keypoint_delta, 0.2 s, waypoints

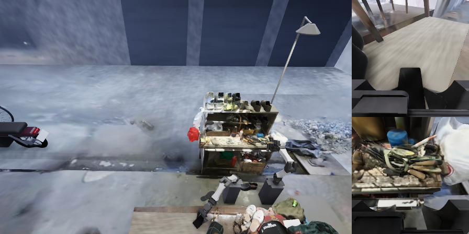R 1223 1653 1505, 2 69 73, 100 0 -3, 73. L 254 1928 779, -64 56 -52, -63 0 78, 73. Camera 1946, 0 59 81, 100 0 0

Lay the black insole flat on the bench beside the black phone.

R500500500500500500500500500 L501443501497499503502499496
